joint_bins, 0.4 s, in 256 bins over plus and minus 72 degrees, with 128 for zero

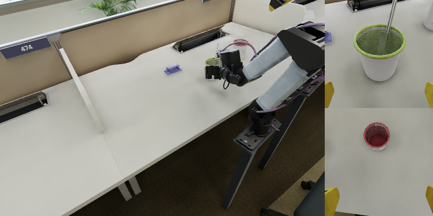R joints -12 78 98 -82 -6 -12, 283 -271 315, 47 1 -88, 2 -100 0, 94. L joints -12 72 16 32 23 10, 309 100 113, 74 -55 -39, -59 -81 1, 94. Camera -149 774 612, 60 -41 -69, -63 -77 -9

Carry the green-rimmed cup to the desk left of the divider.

128 128 128 128 128 128 255 121 159 133 156 121 124 255
